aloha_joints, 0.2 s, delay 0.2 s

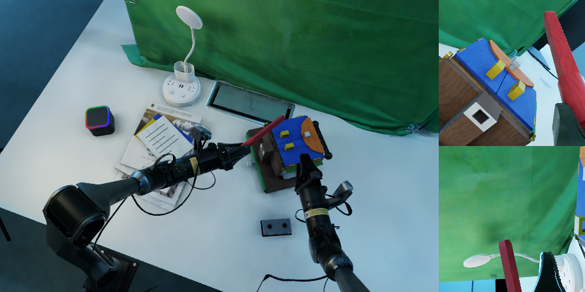R joints 22 97 -38 -6 -49 94, 420 -111 190, 89 44 -12, -11 -5 -99, 45. L joints -23 96 -46 39 -47 -68, 396 50 212, 67 -74 -10, -48 -53 70, 16. Camera 31 -19 1020, 39 15 -91, 35 -94 0
[-0.404, 1.678, -0.800, 0.687, -0.829, -1.182, 0.16, 0.389, 1.690, -0.663, -0.101, -0.852, 1.640, 0.46]

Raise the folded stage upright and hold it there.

[-0.256, 1.708, -0.743, 0.902, -0.887, -0.915, 0.00, 0.268, 1.799, -0.708, -0.111, -0.850, 1.638, 0.46]
